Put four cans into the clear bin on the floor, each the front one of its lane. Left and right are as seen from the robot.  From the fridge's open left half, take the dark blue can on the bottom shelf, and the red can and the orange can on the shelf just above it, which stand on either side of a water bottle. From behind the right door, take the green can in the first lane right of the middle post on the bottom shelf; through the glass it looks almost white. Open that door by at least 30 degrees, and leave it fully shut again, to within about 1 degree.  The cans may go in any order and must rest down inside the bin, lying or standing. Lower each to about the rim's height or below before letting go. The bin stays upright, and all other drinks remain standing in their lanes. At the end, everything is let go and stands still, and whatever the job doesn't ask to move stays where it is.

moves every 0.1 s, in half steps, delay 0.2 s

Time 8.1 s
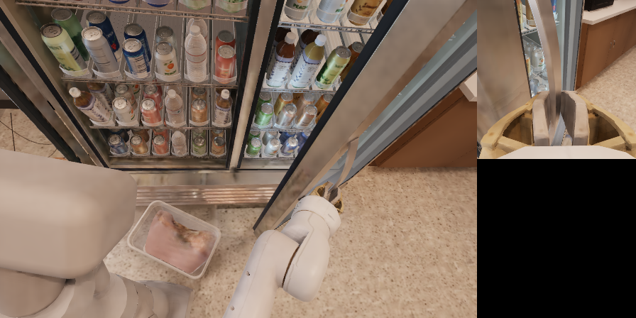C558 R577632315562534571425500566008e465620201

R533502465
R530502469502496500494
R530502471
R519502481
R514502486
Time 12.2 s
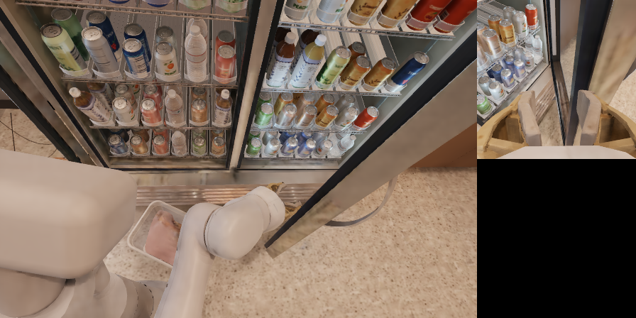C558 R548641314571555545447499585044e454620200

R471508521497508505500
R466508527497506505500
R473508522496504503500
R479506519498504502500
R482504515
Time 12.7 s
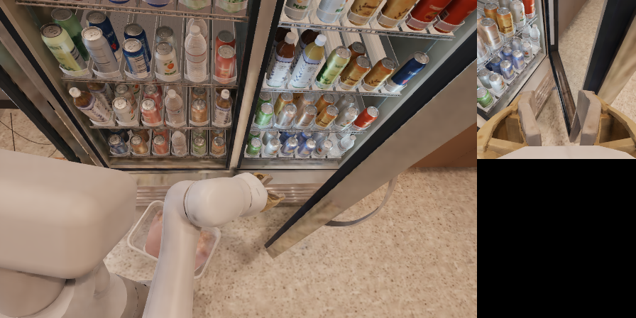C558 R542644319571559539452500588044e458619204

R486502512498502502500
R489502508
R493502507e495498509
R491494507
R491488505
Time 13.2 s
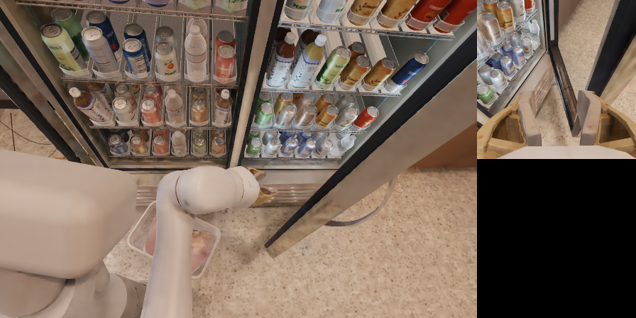C558 R538645322570560537453500588044e460619206

R495492505
R498496502
hold
hold
R501500504e504500501
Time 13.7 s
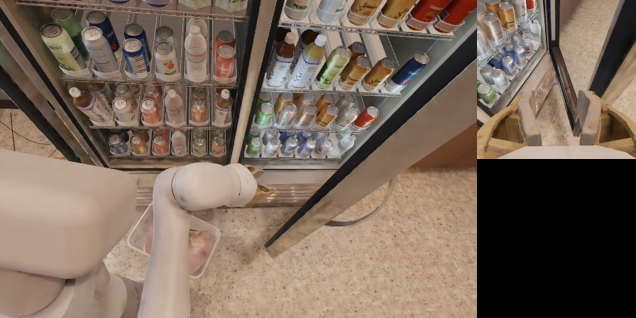C558 R537643322571560537453500588044e461618207

R508510515500496502500e513500506
R517524530501490504500e524500513
R525540543501486506500e535500517
R530554554501482508500e546500524
R534566566501478510500e557502532
R536576578502474512500e564502539
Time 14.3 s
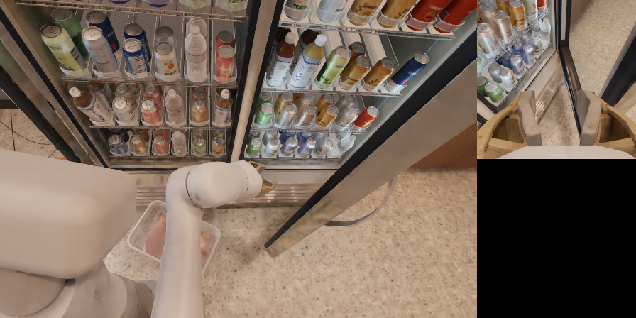C558 R540648330566561543446498584044e466618210

R535586586502472512500e570504548
R536598592501472510500e573506558
R531606599503470510500e574510566
R525614601505468509500e576512574
R525618597505470509500e573516580
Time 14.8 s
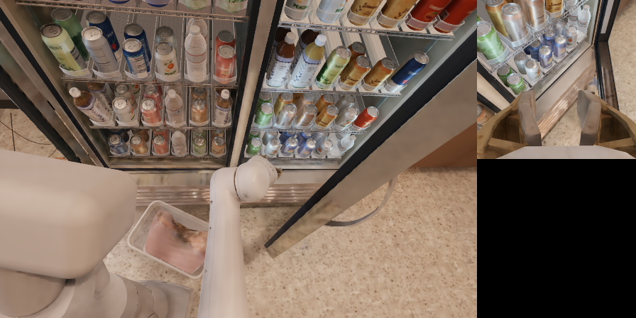C558 R549670354545564562425490566044e484620223

R520624594507472509500e569518587
R512624593509474507500e565520596
R509626588507476503500e559524600
R506624584508476501500e552526606
R503622576510478499500e544528609
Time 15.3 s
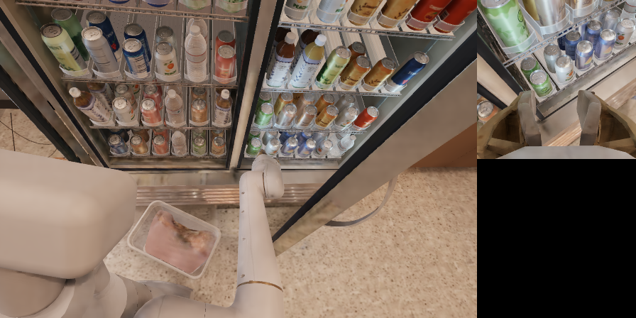C558 R553699379524560576412481543044e500624245

R504618566508482497500e537530610
R501610559507482495500e528532609
R501602550509486493500e520532606
R500596542508488489500e511532603
R499584536508490487500e504532598
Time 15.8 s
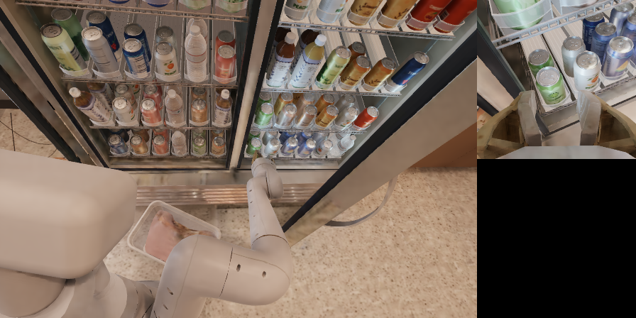C558 R553725397512550586405482524044e509632271

R498574531506490487500e498532593
R500564524506490487500e495530586
R501554520506492485500e491530576
R502544514506494487500e490526566
R499534510504494489500e488522556
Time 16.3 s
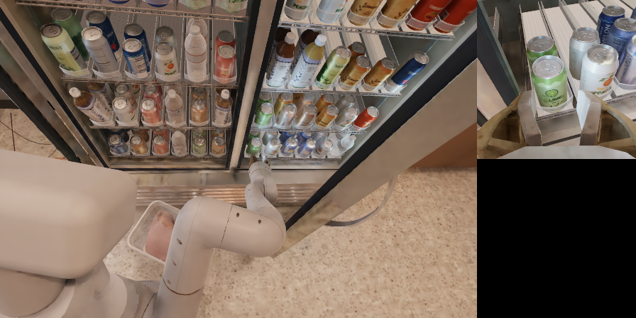C558 R553741405510542590401493515044e509639292

R501528506502496490500e488518544
R501520504503498491500e493514531
R500512502e495508519
R502506500e497502507
hold
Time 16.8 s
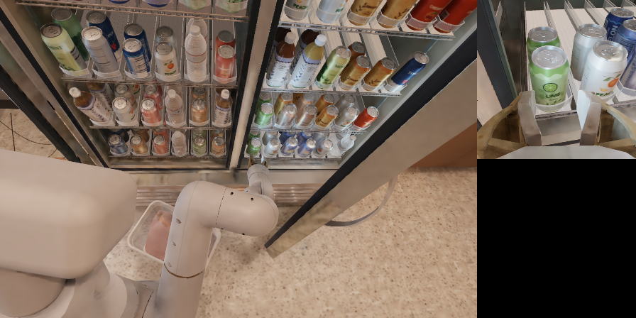C558 R553746407510538592401499511044e507643303

hold
hold
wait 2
R502504514500492500537
R502510528500484500537
R507516533500482498523
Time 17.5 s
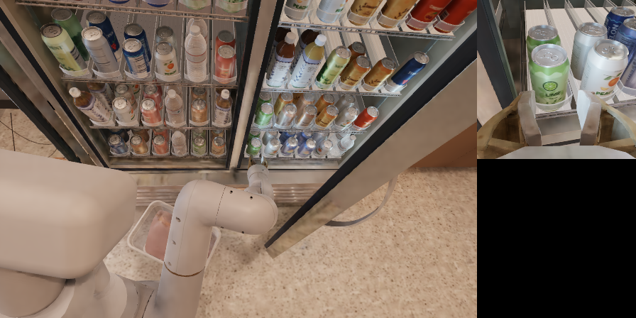C558 R553747407509538592401499510050e507644304

R509516533500484498505
R507516533500484500500
R507516533500482500500
R509516535500484500500
R507518535500488498500
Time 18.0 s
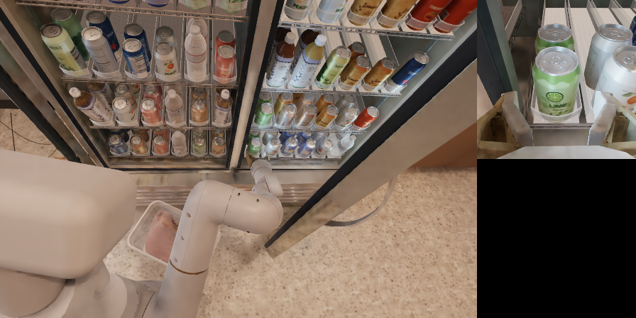C558 R553750417492538592400499492079e513653308

R502520540500492498500
R494520543
R492516540
R495510523
R496508517
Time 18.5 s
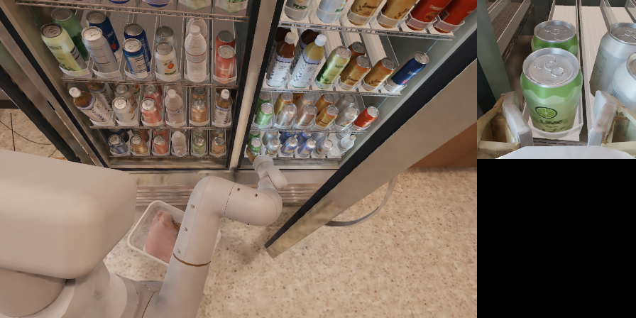C558 R553754426487538592401500486079e514662315

R497508519
R495508521
R494506517
R496504513
R498504512
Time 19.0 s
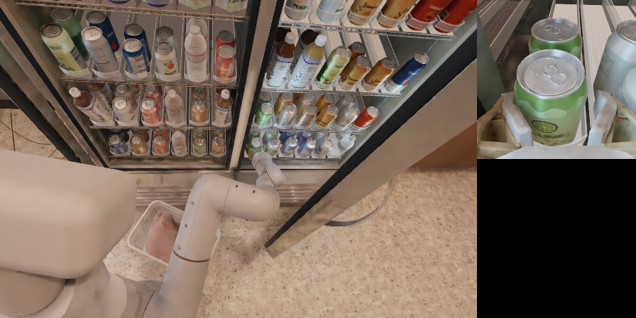C558 R552756430487538592401500486079e513664319

R498504512
R498506512
R498506510
R499504506
R500504502
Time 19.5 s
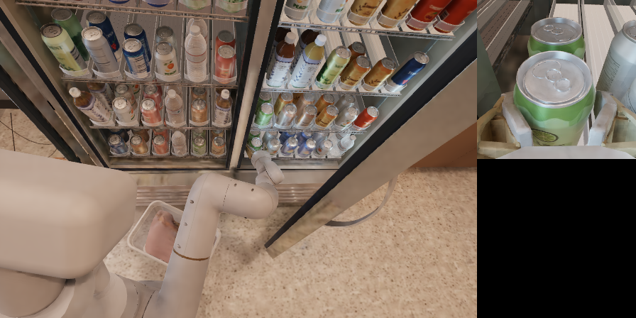C558 R552757433487537592401500486080e513666320

hold
hold
R500502500500498500460
R500502500500498500460
R500502500500500500460
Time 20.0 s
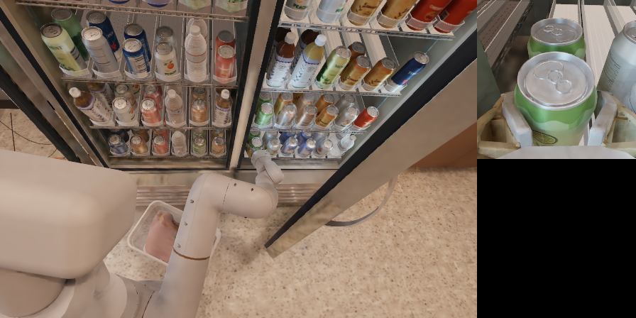C558 R552757433486537592401500485071e513666321

R500502500500500500460
R501472496500500500460
R501444492
R502418490
R504410489
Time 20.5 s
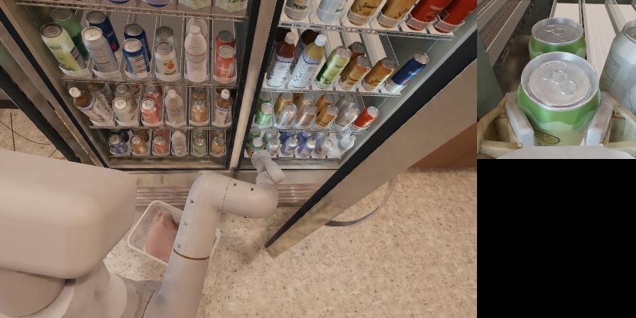C558 R552755432486538591401499485071e512665320

R505438465
R508464442
R512482444
R514482443
R509482438
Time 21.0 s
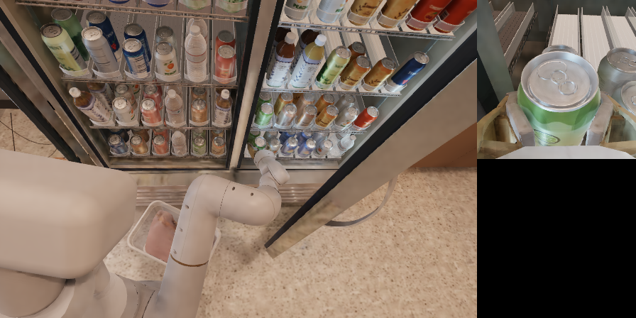C558 R554744422486539591401499485071e511654311

R510484442
R499484441498506500490
R485486438496512499490
R484482444496512499490
R468484450494516501490
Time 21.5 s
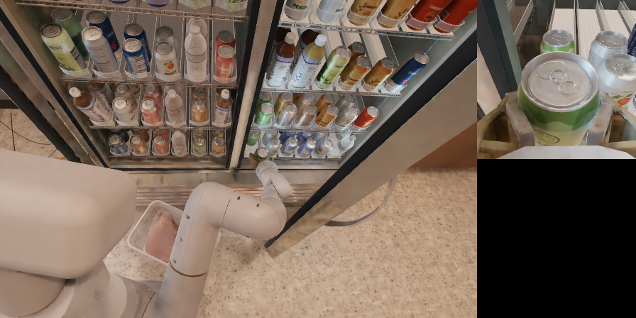C558 R554744406491541591401500490071e511647302

R459486456490520501490
R448484465490516501490
R454482476494514499490
R463486481496512499490
R467486485496508499490
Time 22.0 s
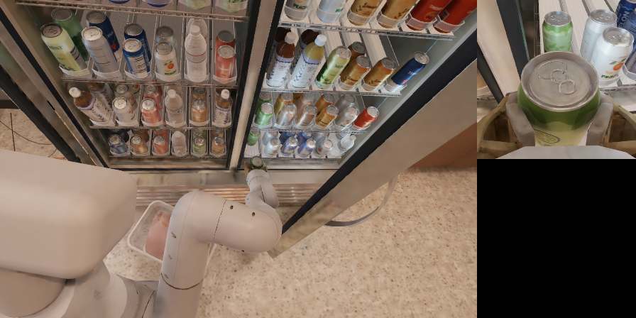C558 R548744395504549587400499505071e505636292

R476486487496508501490
R481486493498506500490
R483488494500504498490
R487490496500504498490
R490490499
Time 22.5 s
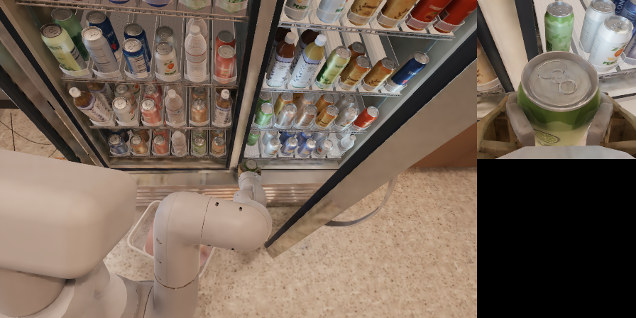C558 R542744390512553584401500515071e498630290

R490484499
R489480496
R492482499
R496486503
R499490504
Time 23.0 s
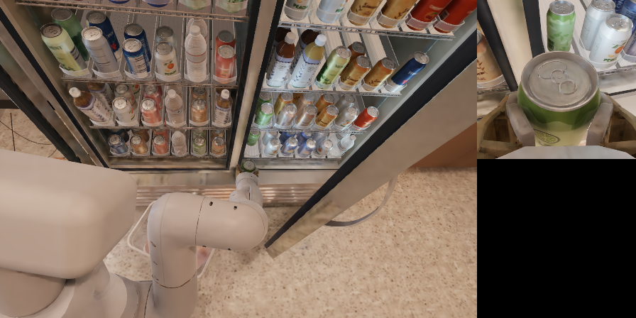C558 R540742389513554583401500516071e495628289

R501490504
R501490504
R499490504
R499490504
R501490504
R501490504
R501490504
R501490504
R501490504
R501490504
R501492504
R500496502
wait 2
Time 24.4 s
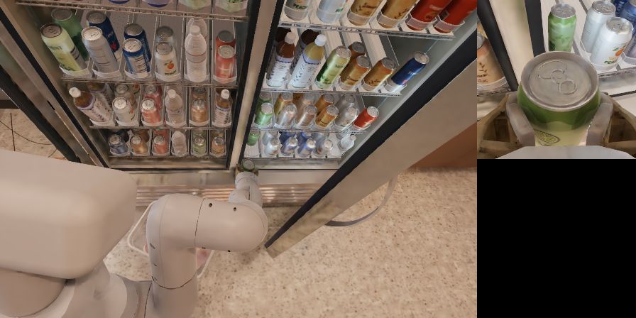C558 R539741389513553584401500516071e495627289

hold
R480520503495500505490e498504512
R426578507484498516490e488514552
R349656502467494533490e467534608
R284718475448492542490e442554656
R355646475463494524490e457538605
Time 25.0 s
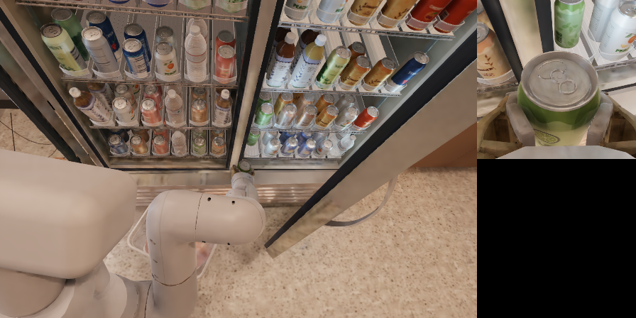C558 R526755390506562578402489516071e492631298

R348656440457496521490e438550614
R317696382435506528490e404574646
R346656400448496518490e418560617
R378628375449498508490e406566603
R386640319434510504490e376588616
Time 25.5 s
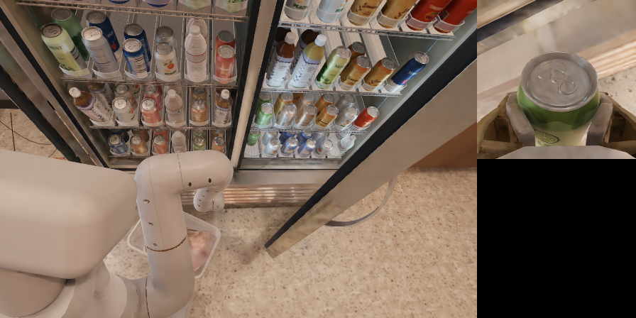C558 R484798373488589545406475523070e474645329

R381646271420504496490e339612627
R435596295435504487490e354602592
R474554336451502485490e384582560
R495526396470500488490e426552533
R503510453485500492490e466524513
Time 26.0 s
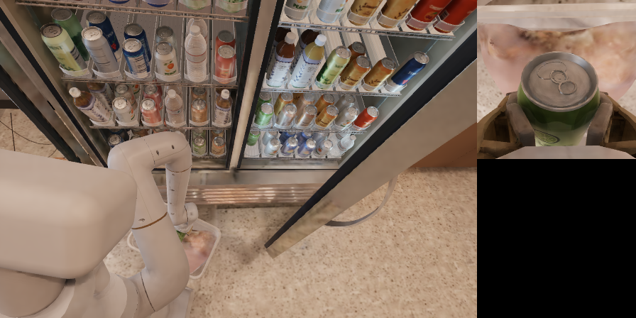C558 R464824329493600496409495541070e448663350

R506502483493500497490
R505500493
R507500493
R507498493
R507498491
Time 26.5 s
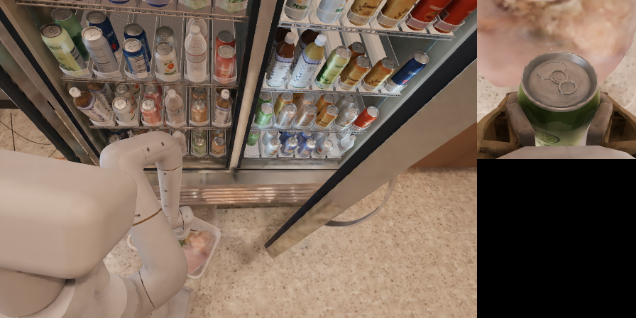C558 R464825324495599491409500541070e441668354

R505498491
R507500491
R505500491
R505500491
R505500491
R505500491
R507500491
R505498493
R503498495
R504500497
R502500498
hold
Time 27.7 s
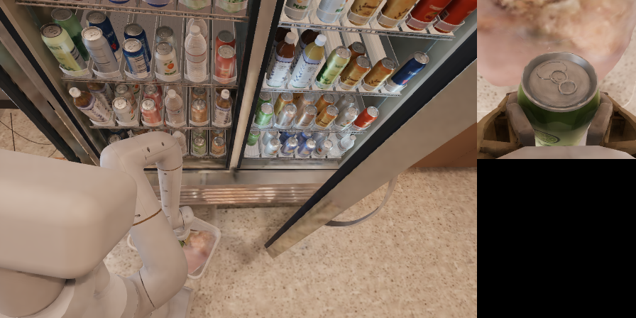C558 R465825324496599490409500541070e441670355

R498518500e492522511
R492562503e485574535
R492616503e486634553
R503650495e494670555
R518646485e502668542
R522602483e507620523
R516544487e505554509
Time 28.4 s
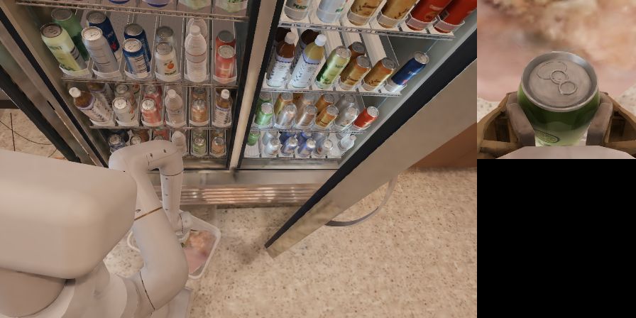C558 R463852325495599490409500541070e439693363

R507510495
hold
hold
hold
R502500498500500500515
R502498498500500500515
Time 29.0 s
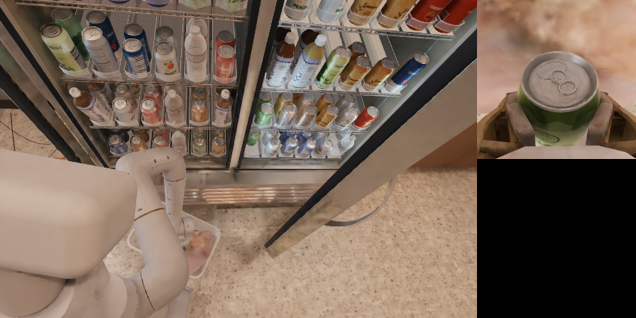C558 R464858323496599490409500541070e439704365

R502458498500500500513
R500420500
R497442505
R495480505
hold
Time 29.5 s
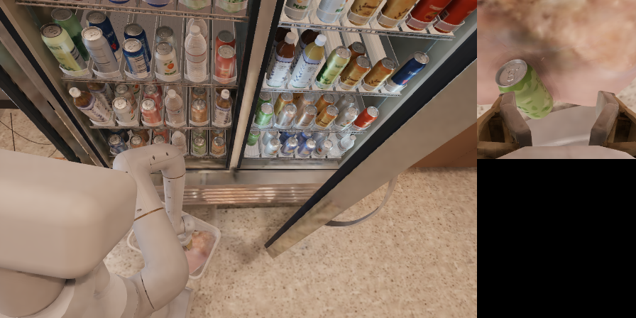C558 R465848323496599490409500541084e440697364

hold
hold
R507494505504502499500e506494499
R536476525512506500500e541470492
R577448545524512500500e592438478
R630416558538520496500e641408455
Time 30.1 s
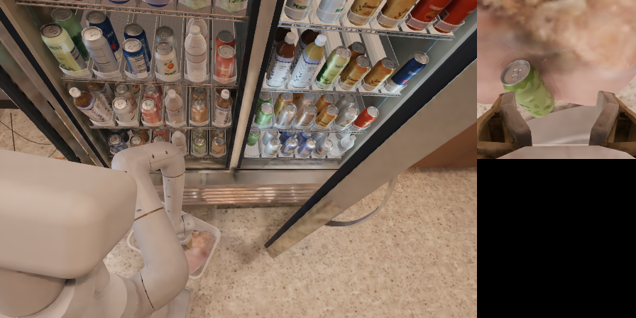C558 R466847325496600492409499542084e443692362

R675388549547526491500e673386426
R716362523552530484500e692372391
R748338481553534474500e694364350
R763320431552538466500e679362314
R661388440531526477500e603418376
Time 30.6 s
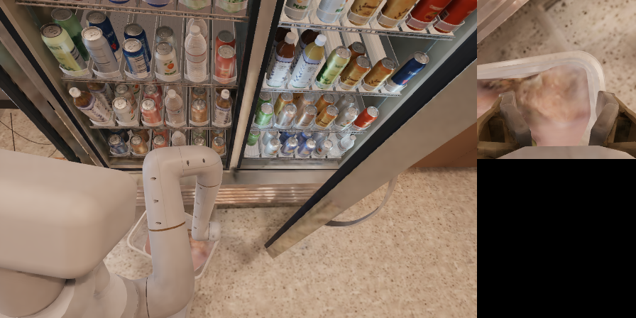C558 R505821335506595530417488554084e477669345

R654384404526528474500e585424362
R677348360533532461500e584408316
R638386368520530471500e561430353
R604396359516526471500e538442359
R609372334519528463500e526436334
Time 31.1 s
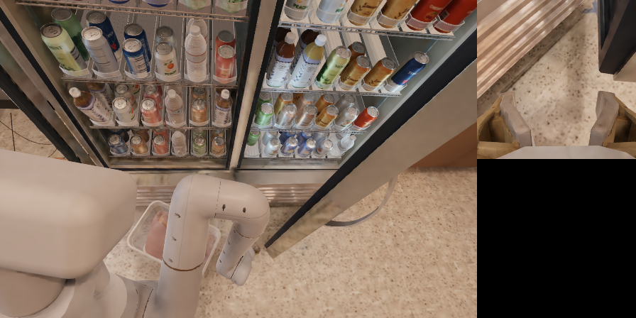C558 R555783308544575550432491573084e505643302

R607364282514538461500e517434312
R564400331510528470500e499454359
R531440396505518481500e495474414
R512476456503508491500e497490464
R503496491
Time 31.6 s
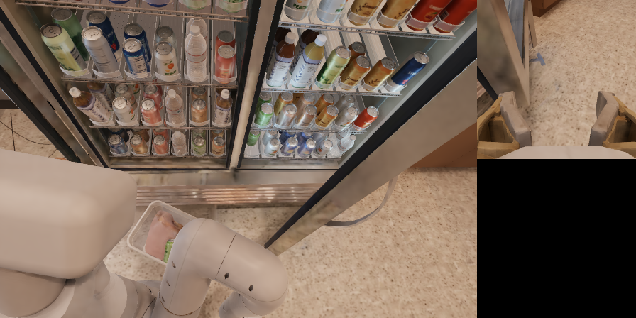C558 R574757271572554544447500585084e509632272

hold
hold
hold
hold
R514500526498484500460
R526500555498470500460
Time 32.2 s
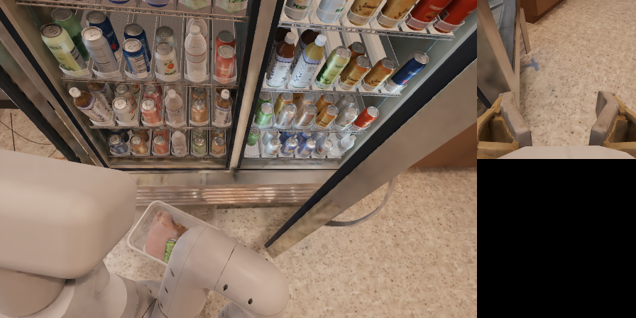C558 R574757270572553545448500585084e509631267

R535490531502484498460
R533494531502482498460
R532498552500470500461
R533496533502482498476
R531496534502484498500
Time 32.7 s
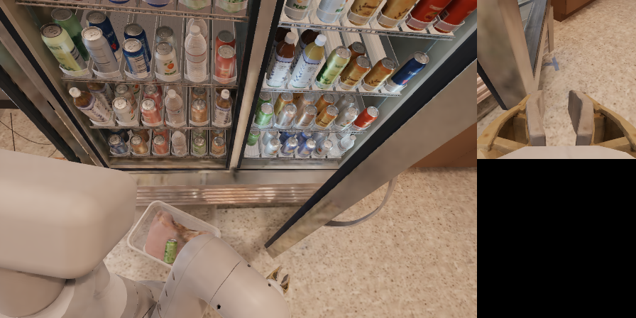C558 R578757282559554560429500571015e510631261

R526502553500474500500
R529496544502480500500
R524498541500488500500
R518500554500486500500
R505500562500488498500
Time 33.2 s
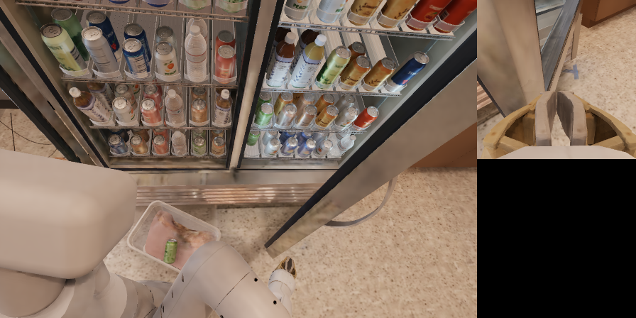C558 R584757294547553570417500556000e514634258

R495500551500492500500
R480500545500492502500
R476498546502492500500
R471498547502492500500
R468498543502492500500
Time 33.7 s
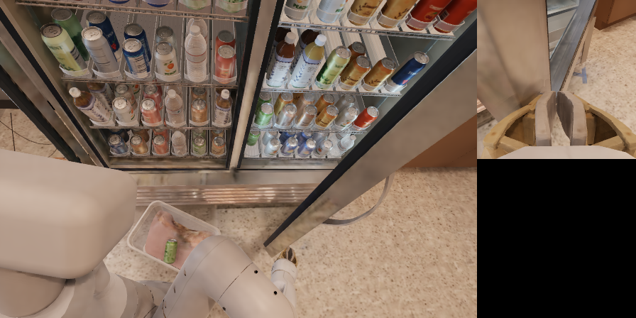C558 R584757305542554573413500550000e514634262

R461496550502492500500
R454498557500492500500
R447498568500490500500
R444498573502490502500
R446498573502490502500
